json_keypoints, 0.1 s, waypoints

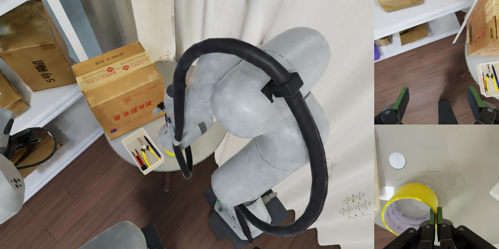R 315 -163 47, 0 0 -100, 29 -96 0, 7. L 346 280 407, 49 0 -87, 1 -100 1, 90. Camera -84 33 988, 41 -24 -88, -50 -87 0
{"right": {"points": [314.9, -162.9, 166.7, 311.2, -150.3, 46.7, 319.0, -175.6, 46.7]}, "left": {"points": [288.0, 280.7, 512.0, 346.8, 225.2, 407.6, 346.1, 335.7, 406.9]}}

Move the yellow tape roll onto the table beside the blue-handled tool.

{"right": {"points": [317.3, -163.2, 162.5, 314.1, -153.7, 42.4, 320.2, -173.2, 42.5]}}
